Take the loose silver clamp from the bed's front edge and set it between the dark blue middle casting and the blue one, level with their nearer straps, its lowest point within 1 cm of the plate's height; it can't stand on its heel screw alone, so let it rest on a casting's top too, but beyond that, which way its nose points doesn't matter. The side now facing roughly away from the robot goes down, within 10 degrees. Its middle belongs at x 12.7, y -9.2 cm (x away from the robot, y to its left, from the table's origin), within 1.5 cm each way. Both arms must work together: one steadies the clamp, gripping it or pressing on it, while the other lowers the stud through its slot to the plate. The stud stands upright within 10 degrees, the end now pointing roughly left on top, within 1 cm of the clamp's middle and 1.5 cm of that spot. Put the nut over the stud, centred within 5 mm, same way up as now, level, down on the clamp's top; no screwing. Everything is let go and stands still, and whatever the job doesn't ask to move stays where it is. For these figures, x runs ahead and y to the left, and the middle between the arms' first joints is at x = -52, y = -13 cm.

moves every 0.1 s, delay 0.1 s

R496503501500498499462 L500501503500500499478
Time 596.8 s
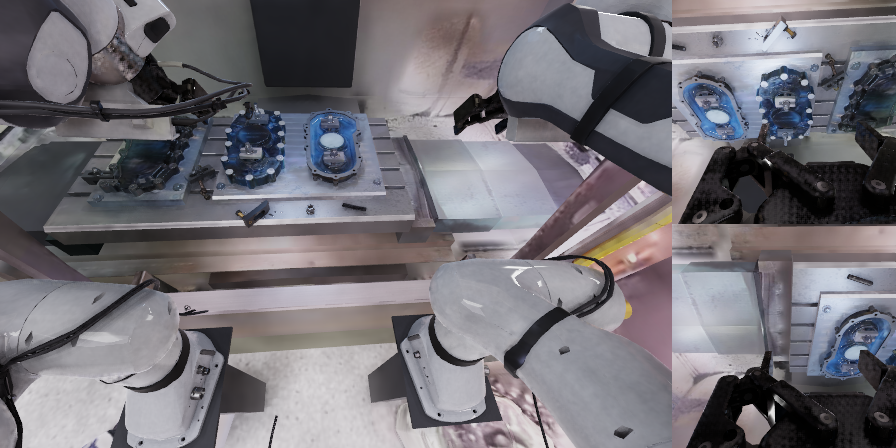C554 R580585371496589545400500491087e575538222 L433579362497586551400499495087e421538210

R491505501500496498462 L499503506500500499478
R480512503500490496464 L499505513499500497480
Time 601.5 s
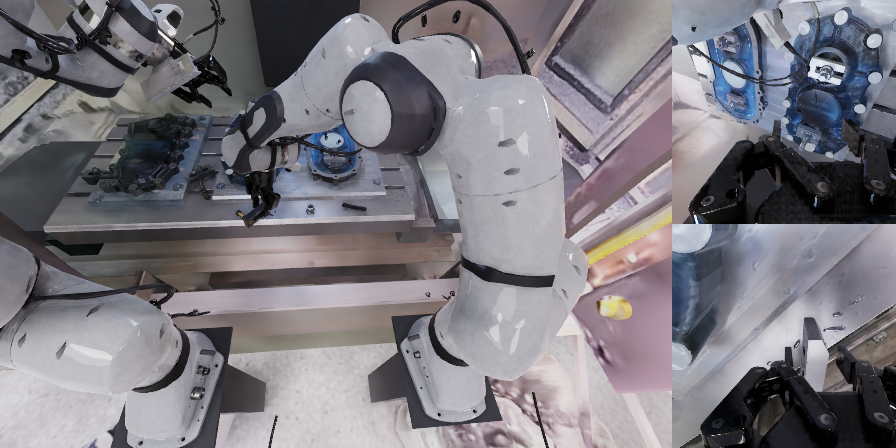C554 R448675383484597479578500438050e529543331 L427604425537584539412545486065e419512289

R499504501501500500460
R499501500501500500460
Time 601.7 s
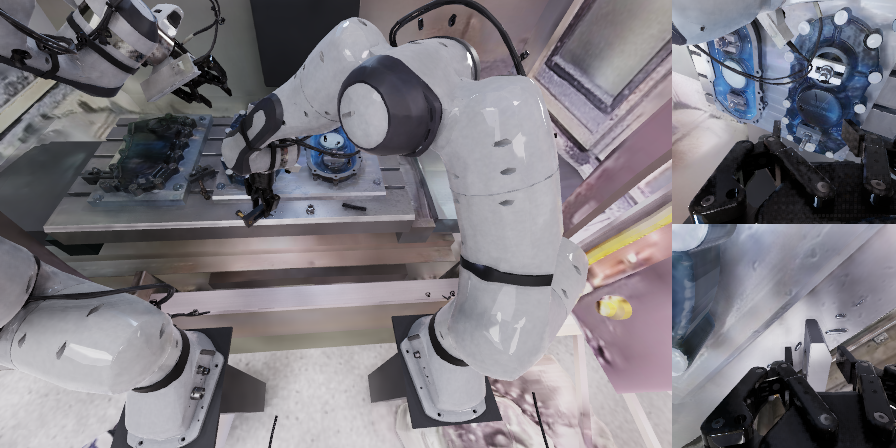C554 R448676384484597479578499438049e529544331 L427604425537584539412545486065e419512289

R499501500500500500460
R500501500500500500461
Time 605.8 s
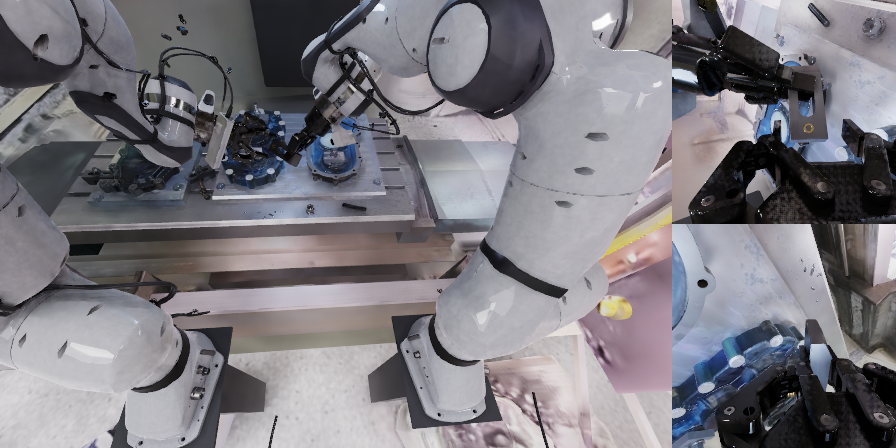C554 R471639409435574482467451419021e553527328 L461633414579553529456584467065e425519308

L506504505
L506505505
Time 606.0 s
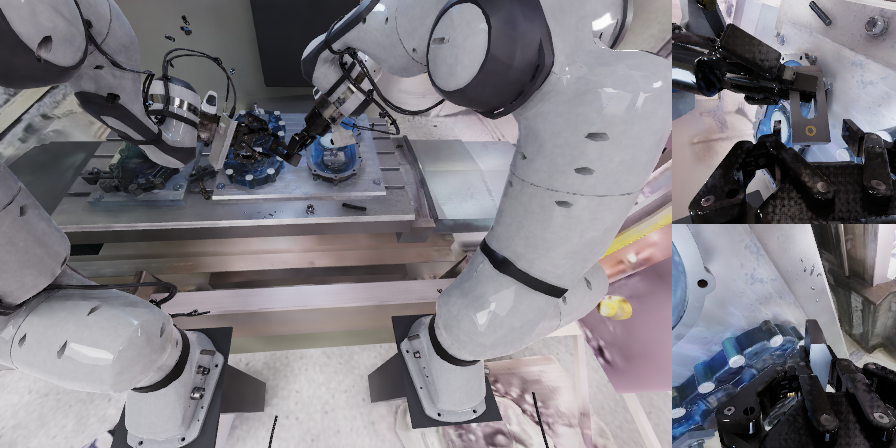C554 R471639409435574482467451419021e553527328 L462634415579553530456584467065e425519308

L506505505
L505504503
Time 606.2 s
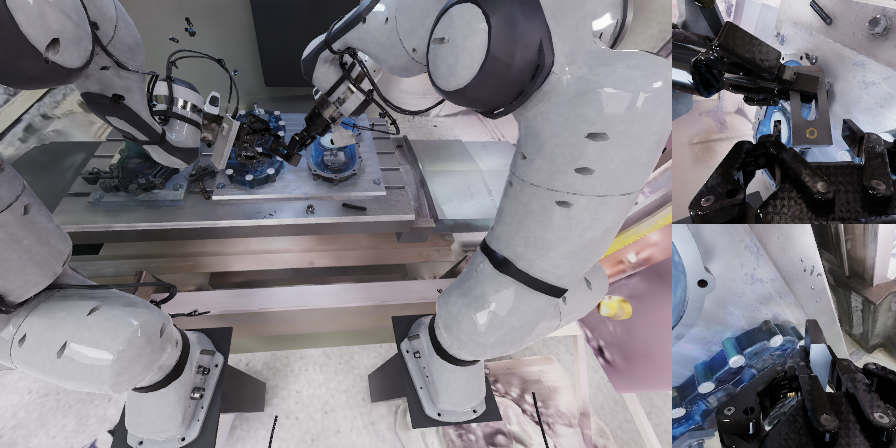C554 R471639409435574482467451419021e553527328 L463635415579553530456584467065e426520309

L503502503499499500460
L501502502499499500460
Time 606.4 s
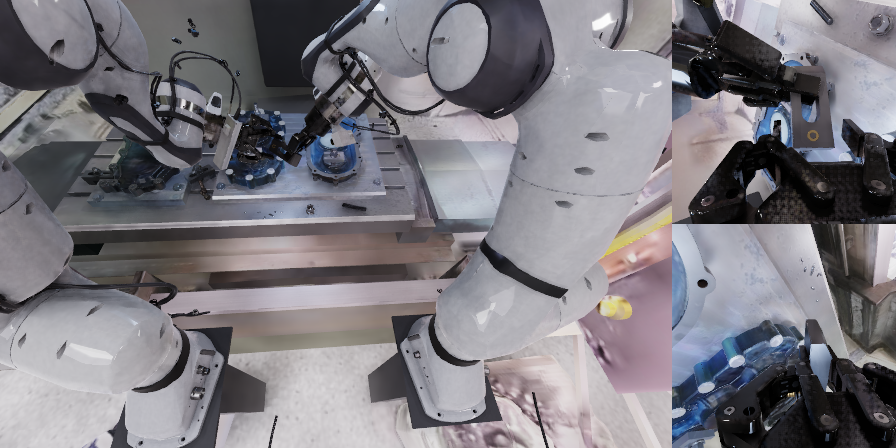C554 R471639409435574482467451419021e553527328 L464635416579553530456583467064e426520309

L501501502500500500460
L501502501500500500460
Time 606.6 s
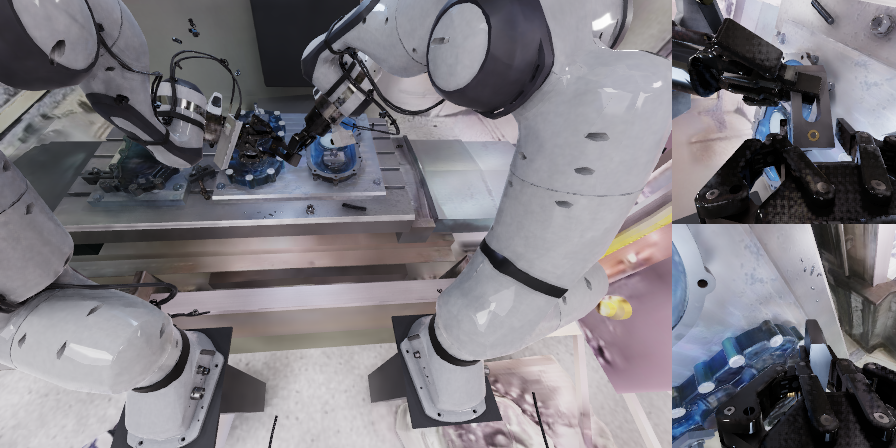C554 R471639409435574482467451419021e553527328 L464635416579554530456583466049e426520310

L501501502500500500460
L500501502500500500460
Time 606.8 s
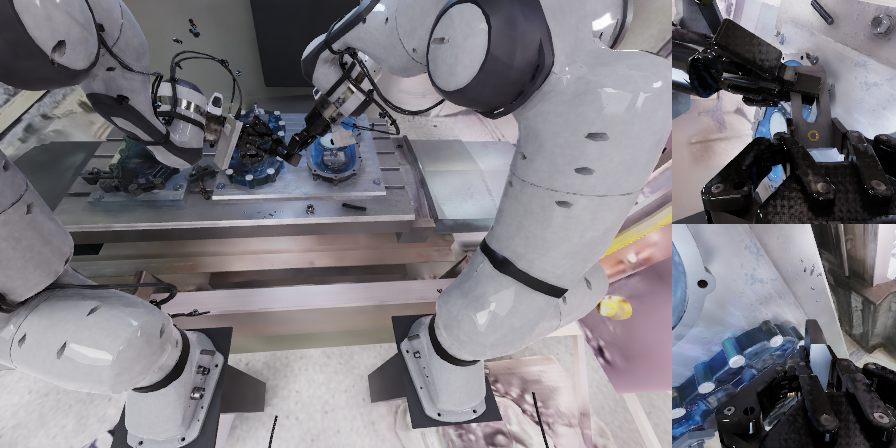C554 R471639409435574482467451419021e553527328 L464635416579554530456583466041e426520310

L500501502500500500460
L500501501500500500460
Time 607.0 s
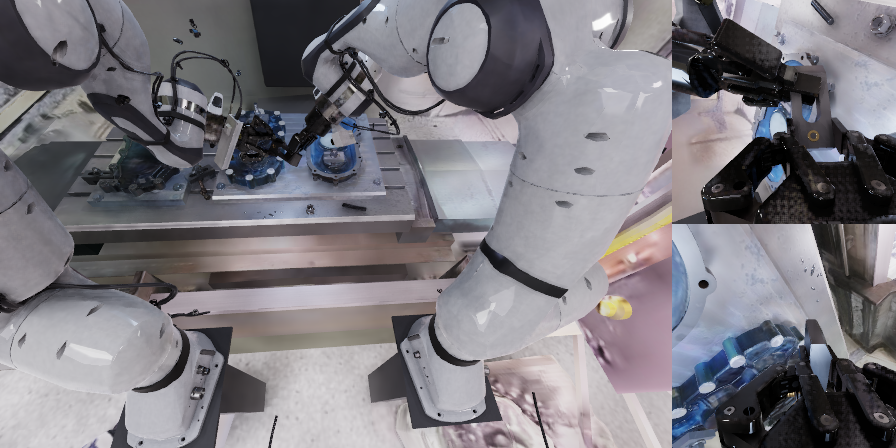C554 R471639409435574482467451419021e553527328 L464635416579554530456583466041e426520310

hold
R499500500500500500529
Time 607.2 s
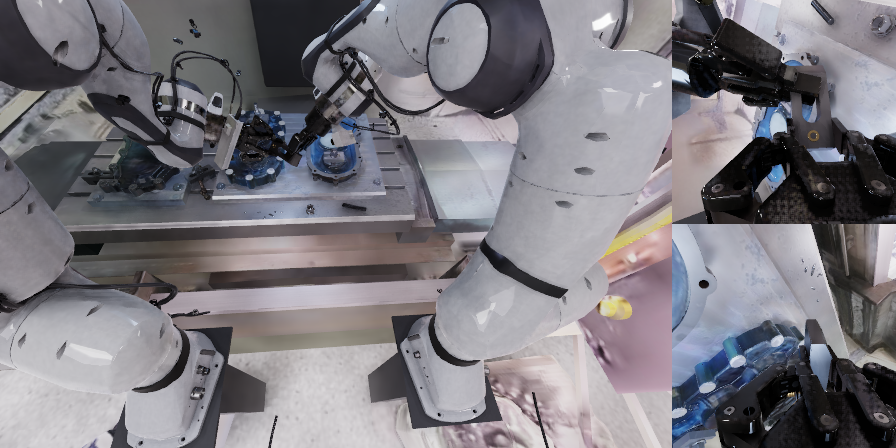C554 R471639409435574482467451419021e553527328 L464635416579553530456583466041e426520310

R499499500500500500529
R499499500500500500529
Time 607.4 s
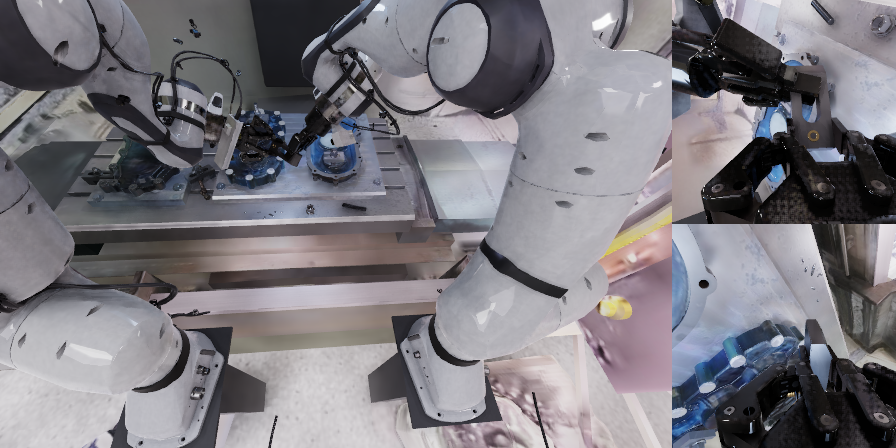C554 R471638409435574482467451419024e553527328 L464636416579554530456583466041e426520310

R501502500500501500522 L501497501
R508498502500501500513 L501495501
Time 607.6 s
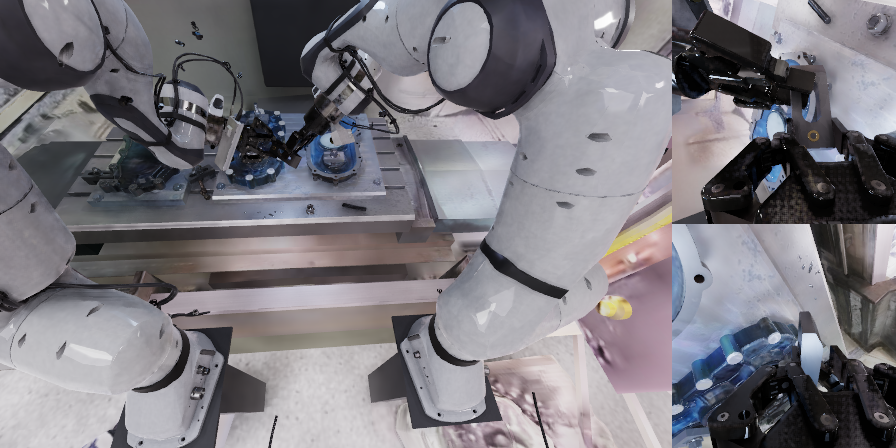C554 R470637409435574482467451419040e553527328 L464637416579554530456583466041e427521311

R513490504500500500505 L500497499
R523479504 L500499498
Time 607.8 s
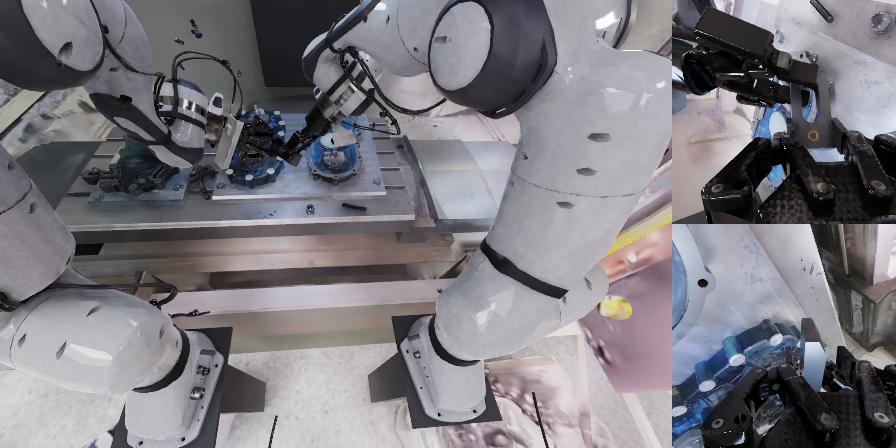C554 R472637410435574482467451419050e554526327 L464636417579554530456583466041e426520310

R531476502
R537484497501497490500 L501500502497498500490
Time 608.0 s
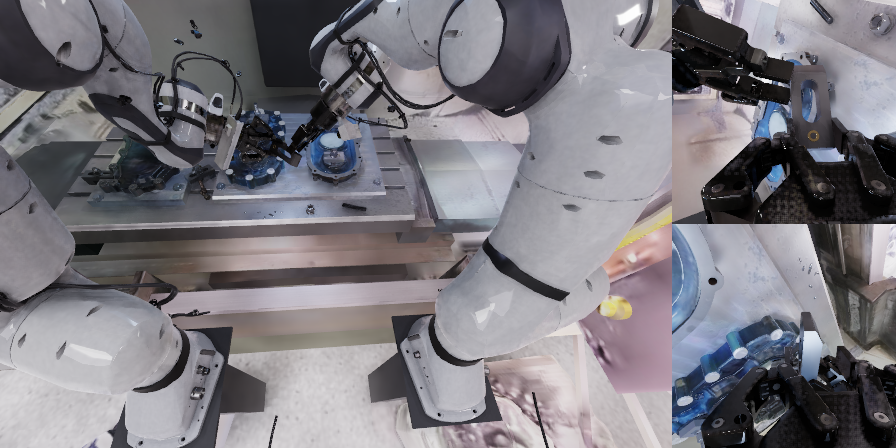C554 R477632411435574482467451419049e556525325 L464636416579554530456583466041e426520310

R538491491503493482500 L501501504494496500490
R532502487504491475500 L502504509489493501490
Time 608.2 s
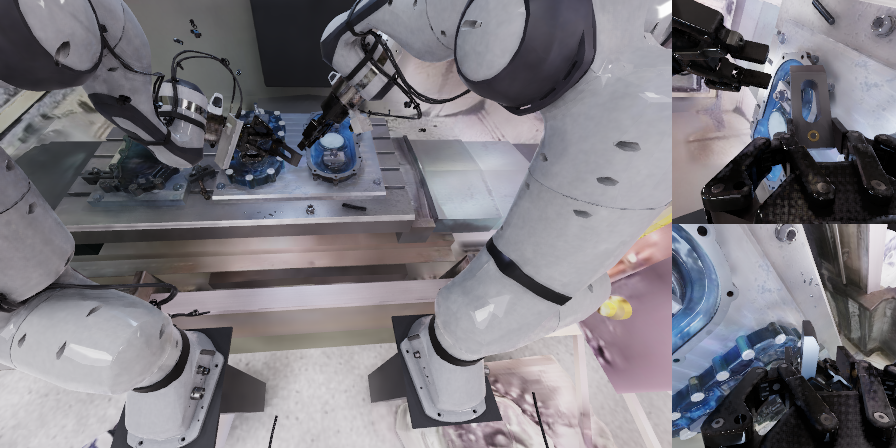C554 R485629410441579481466455417049e559522322 L464636416579554530457583463041e427520310

R531510487504491474500 L503507512485491501490
R533526488504491473477 L504509515481489501490
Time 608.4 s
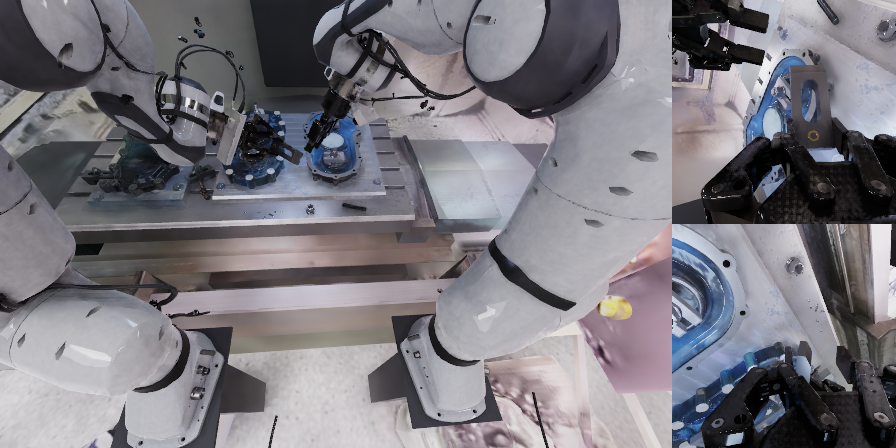C554 R491630407458588480465464414049e558520319 L465636418577557530460579453041e427521311

R533534487504490473477 L505509516479488501490
R532544487504490474479 L504508516478487501490
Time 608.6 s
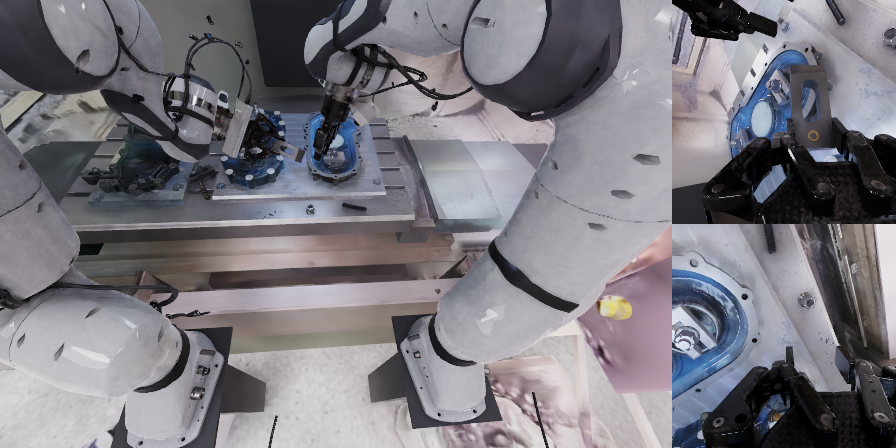C554 R498635404477595480465472410043e557520318 L465638421574561528465571439041e429522313

R529549490505491475488 L504508517478487501490
R526550491505491475500 L504509516479487501490
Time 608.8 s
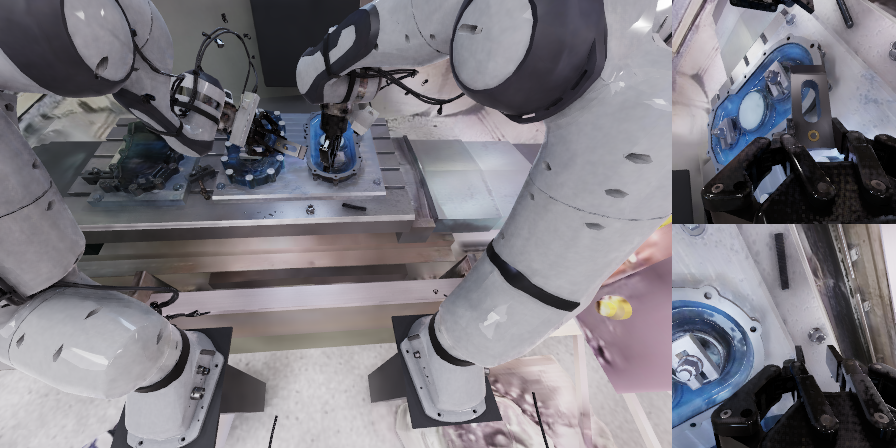C554 R504644401496598481468481407028e554522319 L466640424572565525471559425041e430524315

R525547491505490474500 L503509517479487501490
R520538494505491477500 L504509516479487501490
